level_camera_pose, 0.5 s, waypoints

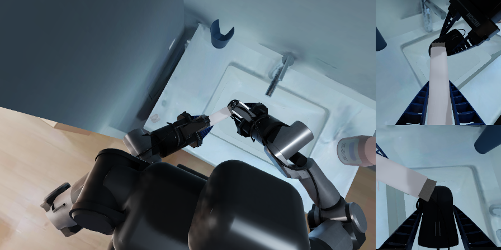R 195 981 160, -29 85 45, 58 -22 78, 58. L 70 968 121, 74 55 40, 47 0 -88, 34. Camera 1173, 0 99 12, 100 0 0
R549745290471585545558478578058 L518742280574555540547500412034

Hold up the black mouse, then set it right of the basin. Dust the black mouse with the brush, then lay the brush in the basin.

R549746290472585545558478578018 L516746283574555540547500412000
